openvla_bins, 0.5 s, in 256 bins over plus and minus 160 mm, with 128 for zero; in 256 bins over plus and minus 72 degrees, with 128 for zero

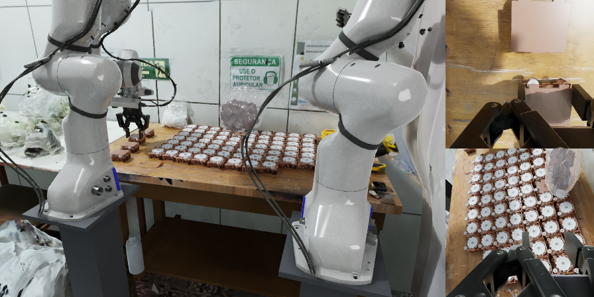R 369 -309 1168, -70 63 34, 37 -8 92, 45. L -372 -52 1313, -3 94 35, -98 -10 19, 56. Camera 450, 0 -94 -35

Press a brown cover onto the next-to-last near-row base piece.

128 128 128 128 128 128 129 128 134 130 128 128 128 48
